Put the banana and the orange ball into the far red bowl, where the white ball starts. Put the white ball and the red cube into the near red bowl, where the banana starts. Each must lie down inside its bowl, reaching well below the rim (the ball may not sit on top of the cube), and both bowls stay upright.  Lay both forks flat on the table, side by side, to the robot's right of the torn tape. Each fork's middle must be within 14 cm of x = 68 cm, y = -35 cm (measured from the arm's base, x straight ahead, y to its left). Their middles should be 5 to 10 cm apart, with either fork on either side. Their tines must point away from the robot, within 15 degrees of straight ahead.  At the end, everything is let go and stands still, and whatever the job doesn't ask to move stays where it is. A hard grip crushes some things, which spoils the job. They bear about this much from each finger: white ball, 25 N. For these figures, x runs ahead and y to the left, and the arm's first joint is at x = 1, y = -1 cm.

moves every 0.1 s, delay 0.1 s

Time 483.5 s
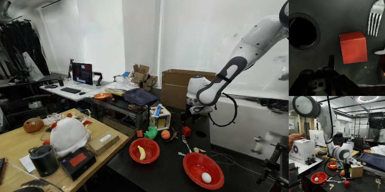C522 R580622409502600503402502481072e631474346

R494508498496499502500
R494507498496498501500
R495507499497499501500
R497505500
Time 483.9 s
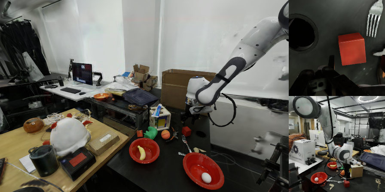C522 R579624409501600500402501480072e632475347

R498503500
hold
hold
R501498500
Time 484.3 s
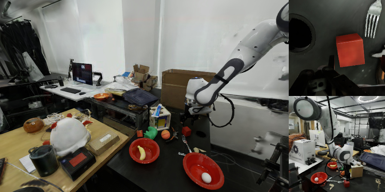C522 R578625409500600499402500480072e632477347

R501498500
R501498499
R501498499
R501498499
R501498499
R501498499
R501498499
R501498499
R501498499
R501498499
R501499499
R501499499
R501499498
R501500498
R503509499500494500500
R504518500501488500500
R504525501501488500500
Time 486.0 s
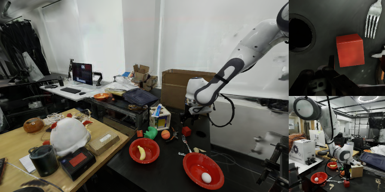C522 R579625408500600499403500476072e632477348

R504530504501490500500
R502530506502493501500
R500526510503495501500
R498524512503496502500
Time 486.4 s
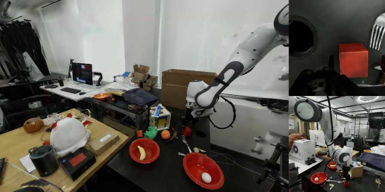C522 R580630406501600497405500470072e632479348

R497522513504497502500
R496521513504497502500
R496520513504498501500
R496520513504498501500
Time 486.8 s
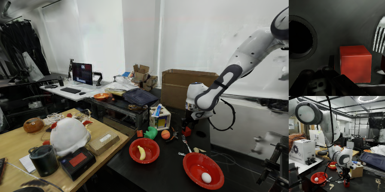C522 R581633406501600496405500468072e632482349

R496520513504498501500
R497518512504498501500
R496515512504498501500
R496513512504498501500
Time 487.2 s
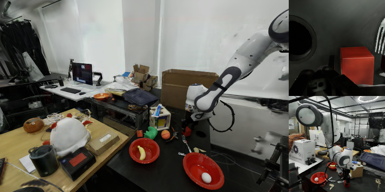C522 R581635406501600496405500469072e631484350

R496512512504498501500
R496511511504498501500
R496511511504498501500
R497511509503498501500
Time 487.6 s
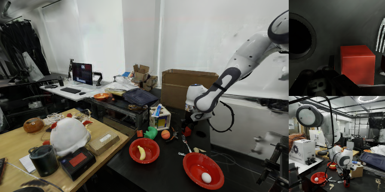C522 R580636408500600498405500468072e631486350

R498508506
R499505504
R499501502501500500460
R500498501501500500460
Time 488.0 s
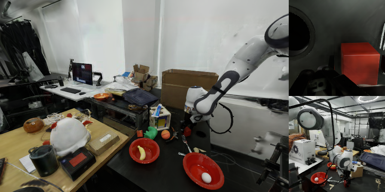C522 R580639409500600499406500467070e631488350

R500497499500500500460
R501497499500500499467
R501498498500500499476
R502498498500500499480
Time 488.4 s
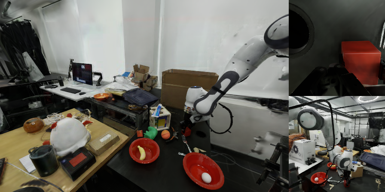C522 R579639410500600500406500466046e631488350

R502498498499501500480
R502498498499501500480
R502498498
R502498498
R502498498
R502498498
R502498498
R501498498
R501498497
R500498497
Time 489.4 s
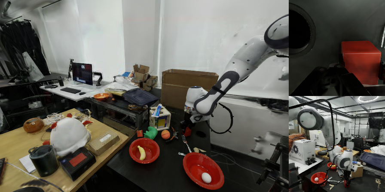C522 R580639410500600500406500467046e631488350

R499498497
R499499498
R498499499
R498500499
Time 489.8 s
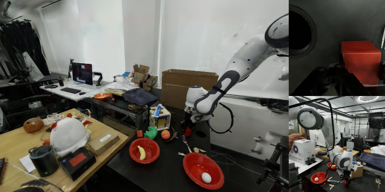C522 R580638409500600500406500467046e631488350

R498500499
hold
hold
hold
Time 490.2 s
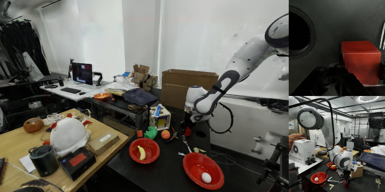C522 R580638409500600499406499467046e631486350

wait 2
R500490501
R500480500
R500467498
R500457495
R500453487
R500453479
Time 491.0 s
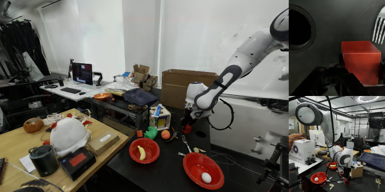C522 R579630409499600499405499467046e632481349

R500460469
R500466461
R499475455
R497482454
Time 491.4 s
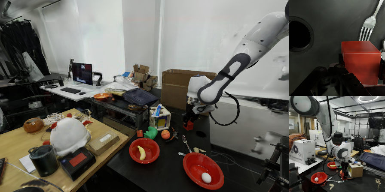C522 R578618400500600498406499467046e633469344

R495488454
R493492455503500501490
R493494456504499500490
R494495458504499500490
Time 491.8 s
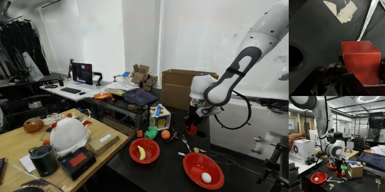C522 R576616386500600496405499468046e631462340

R495495460504499500490
R494495461504499501490
R495495463505499501490
R494495463505499501490
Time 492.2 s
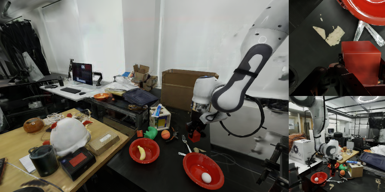C522 R574616371501600496405499468046e627458336

R493496462505499501490
R492495462504499501490
R492498462504498501490
R491500463504498502490
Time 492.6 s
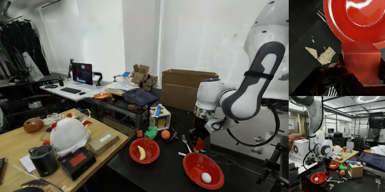C522 R573617357502600496405500468046e621455330

R491506465504499502490
R491512466503499502490
R491522473503499502490
R491529480503498502490
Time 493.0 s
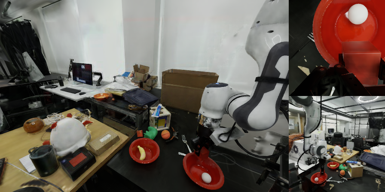C522 R572619343502600497405501468046e612455325

R492527490503498503490
R493530497502498503490
R493530504502498503490
R492529508502498503490
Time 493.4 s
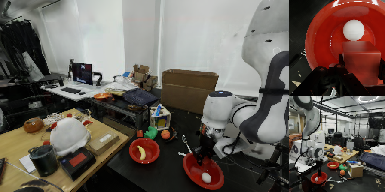C522 R572626337503600498405502468046e605459322

R491525510502498503490
R490523509502498503490
R489521509503498503490
R490519508503498503490
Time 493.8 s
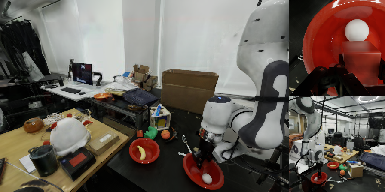C522 R572630338502600497405501468046e602463324

R490518508503498502490
R490518507502498502490
R490517508502498503490
R491515509502498503490
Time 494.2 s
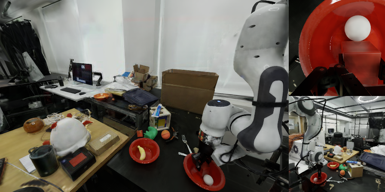C522 R572634338503600498405502468046e600466324

R491513509502498503490
R491510508502498503490
R491508508502498503490
R491507508502498503490
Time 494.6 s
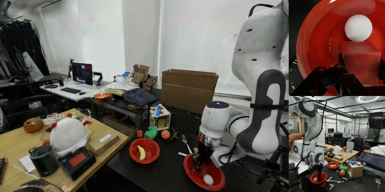C522 R572636338502600498405501468046e599468324

R491506507502498502490
R493506506502498502490
R495505503
R498503501
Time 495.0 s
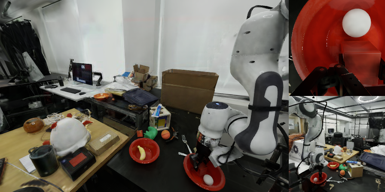C522 R570637340500600499406500467046e598470324

R500502500500500500514
R500500501500500500510
R501498501500500500510
R501498500
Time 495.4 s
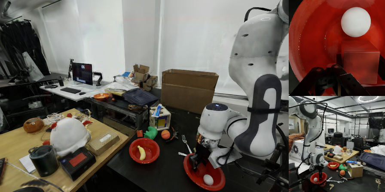C522 R569638340500600500406500466057e597471324

R501498500
R501498499
R501498499
R501498499
R501498499
R501498499
R501498499
R501498499
R501498499
R501498499
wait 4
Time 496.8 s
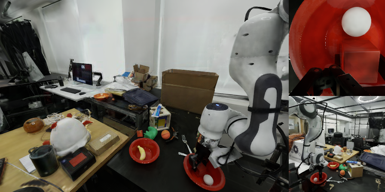C522 R570637340500600500406500467057e597470324

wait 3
R500491500
R500481500
R499468502
R499459504
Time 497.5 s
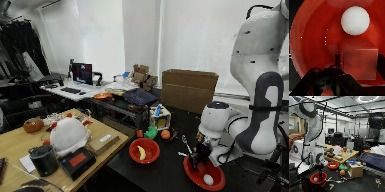C522 R569635340499600500406499467057e599468324

R495459513500498498500
R492462521500496498500
R488472530500495498527
R486482535500494499527
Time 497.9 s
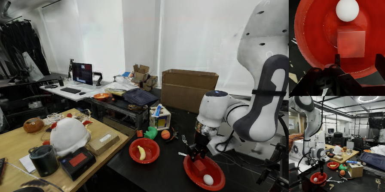C522 R566623345499600500406499467059e607459325

R482492539499494499525
R479500540499494499516
R475505540499494499507
R473510539498494499500
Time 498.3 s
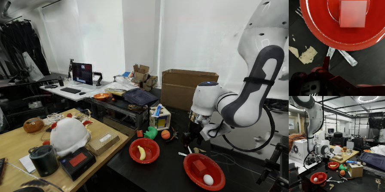C522 R563618356499600502407500463084e614457328

R471514537497495499500
R470516537497495500500
R470516538497495500500
R470517538497495500500
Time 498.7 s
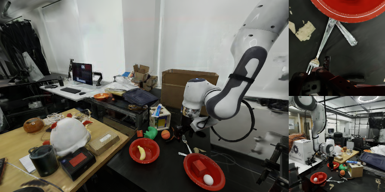C522 R556618369500600502409501459084e615462333

R470517539497495500500
R469516538497495500500
R468516538497495500500
R469516535496495500500
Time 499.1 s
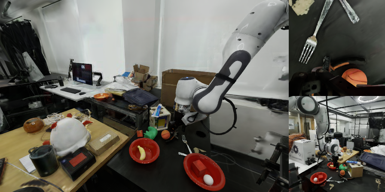C522 R550618382501600503411502455084e615468337

R475516525496496501500
R477517521496496501500
R480516517496496501500
R480515515496496501500
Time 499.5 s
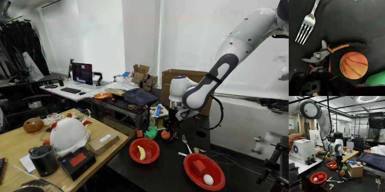C522 R546619390501600503412502453084e615473339

R482514511496497501500
R483513508496497501500
R485513506496497500500
R486513505496497500500
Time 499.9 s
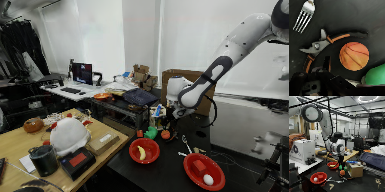C522 R543620395501600503413502451084e614478340

R487513504496497501500
R487513503496497501500
R487513503496497501500
R488512500496497501500
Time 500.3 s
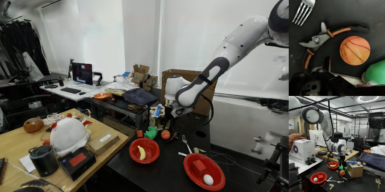C522 R541620398501600503414502450084e613480341

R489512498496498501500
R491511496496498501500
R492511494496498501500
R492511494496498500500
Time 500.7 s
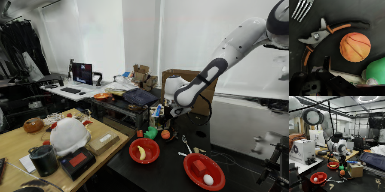C522 R540620399501600503414502449084e613481341

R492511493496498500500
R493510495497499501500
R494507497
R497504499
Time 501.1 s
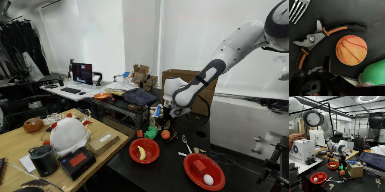C522 R539622397500600500414500448084e613483342

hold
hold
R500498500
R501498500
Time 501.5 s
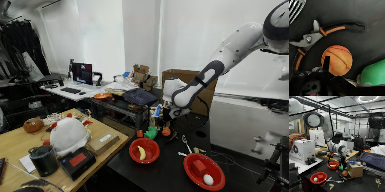C522 R538623397499600499415499448084e612485342

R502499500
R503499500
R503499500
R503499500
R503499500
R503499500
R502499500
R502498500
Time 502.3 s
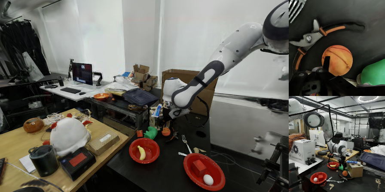C522 R538623397499600500415499448084e612485342

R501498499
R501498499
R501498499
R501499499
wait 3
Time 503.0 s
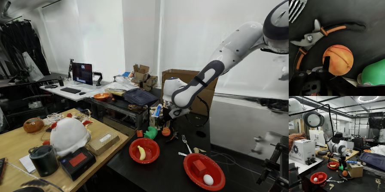C522 R538623397500600500415500448084e612484342

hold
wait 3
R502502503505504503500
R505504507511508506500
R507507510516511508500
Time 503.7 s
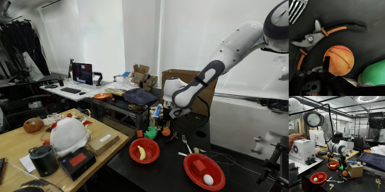C522 R539623398498600503413500451084e611483341

R509510511519511509500
R507514509520511509500
R504516508520511509500
R499519505515508507500
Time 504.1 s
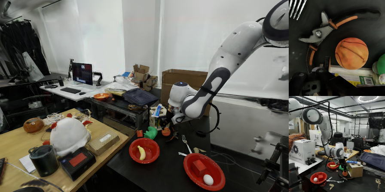C522 R543627404492597524407501463084e605482337

R493521502510505505500
R490524501506502504500
R491523501503501503500
R492523504502499503500
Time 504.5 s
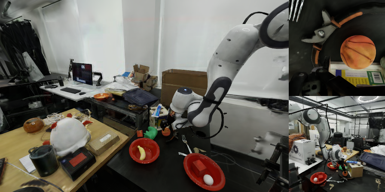C522 R543629404492594533405502469084e598484331

R491522504501499503500
R490523504501498503500
R490522502501498503500
R490523502500498503500
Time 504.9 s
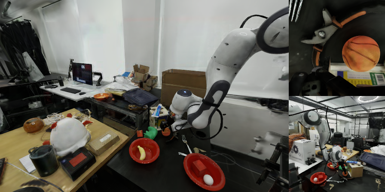C522 R543631406491594534405502469084e597487331

R490523502500498503500
R490521501500498503500
R491519500500498503500
R492517499500499503500
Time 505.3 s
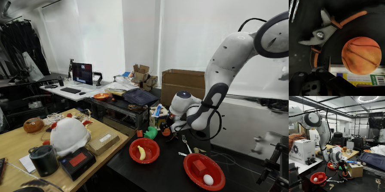C522 R543633407491594534405503469084e596489331

R492515499500499503500
R492514499500499503500
R492514498500498503500
R493513498
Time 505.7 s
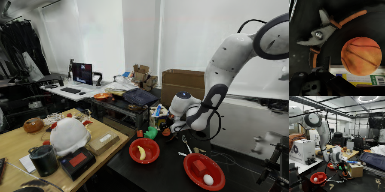C522 R542635407490593534405502469084e596491332

R495510498
R497506499499499501460
R498501500499500500460
R499498501499500500460
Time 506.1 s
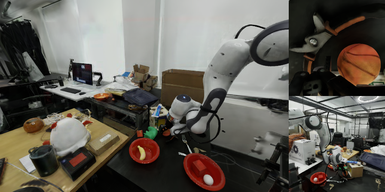C522 R541638406488593534405500468072e596494332

R500497500500500500470
R501498499500500499479
R502499497499500499480
R501499497499500499480
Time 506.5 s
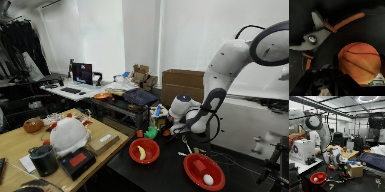C522 R540638407488593534405499468061e597495333

R502499498499500499480
R503498499
R503498499
R503498499
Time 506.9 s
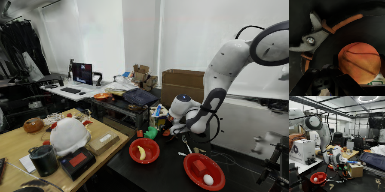C522 R540638407488593534405499468061e597495333

R503498499
R502498499
R501498499
R501499498
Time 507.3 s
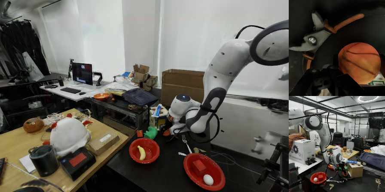C522 R541638407489594534405500468061e597494333

R501499498
R501500498
hold
hold
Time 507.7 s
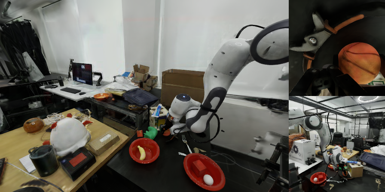C522 R541637406489594533405500468061e597494333

hold
hold
hold
R502490497
R505480493
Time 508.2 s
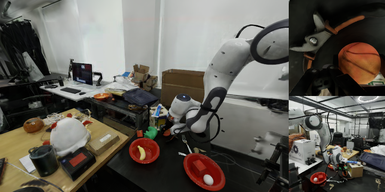C522 R541637406489594533405500467061e597492333

R507468486
R508459481
R505456476500506500490
R503456473499512499490
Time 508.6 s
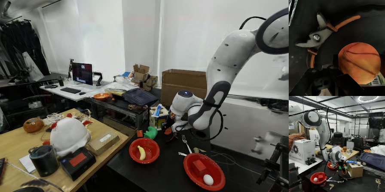C522 R542629403489594532405500467061e597484330

R498462472497520499490
R495467471495526498490
R490474472494529499490
R485480472493530500490
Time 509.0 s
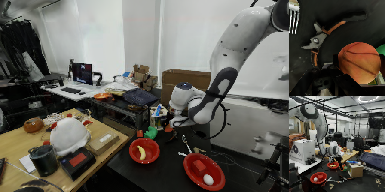C522 R540618394496595530401501486061e596473324

R481487473493531501490
R478491475493531501490
R474496478494531501490
R470498481494531502490
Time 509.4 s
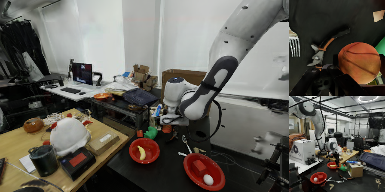C522 R536615386503597523400501510061e594469319

R467501483495532503490
R465503484495532503490
R464506485495532503490
R463509485495532504490
